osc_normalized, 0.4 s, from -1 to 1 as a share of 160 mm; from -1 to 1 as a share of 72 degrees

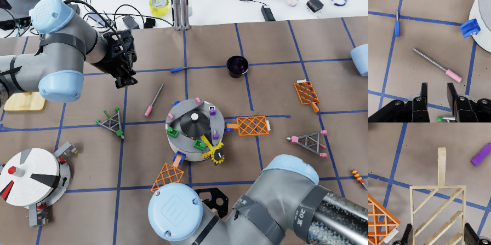R 202 16 145, 0 0 -100, -96 -30 0, 65. L 622 164 192, 19 -28 -94, -97 -20 -13, 28. Camera 171 -8 803, 42 2 -91, -4 -100 -4

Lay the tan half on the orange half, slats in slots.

[0.477, -0.500, 0.091, 0.000, 0.004, -0.246, 0.42, 0.486, -0.245, -0.328, -0.225, 0.011, -0.001, 0.36]
